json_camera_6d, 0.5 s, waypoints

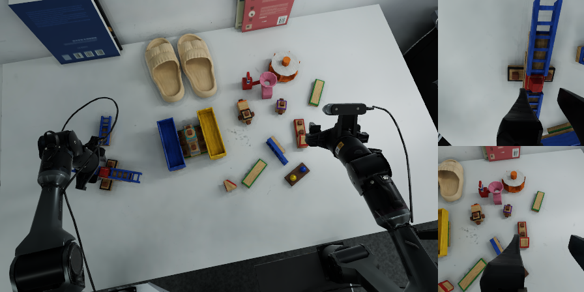R 272 -50 763, -1 -43 90, 100 -2 1, 67. L -342 65 857, 1 30 95, 17 -94 29, 46. Camera 930, 0 -29 -96
{"right": {"position": [0.272, -0.050, 0.763], "rotation": [-0.018, -0.902, -0.431, 1.000, -0.022, 0.005], "gripper": 0.067}, "left": {"position": [-0.342, 0.065, 0.857], "rotation": [-0.986, -0.158, 0.057, 0.168, -0.941, 0.293], "gripper": 0.046}}

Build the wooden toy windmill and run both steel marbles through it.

{"right": {"position": [0.272, -0.050, 0.763], "rotation": [-0.020, -0.902, -0.431, 1.000, -0.023, 0.003], "gripper": 0.068}, "left": {"position": [-0.346, 0.044, 0.858], "rotation": [-0.938, -0.336, 0.083, 0.346, -0.910, 0.229], "gripper": 0.047}}
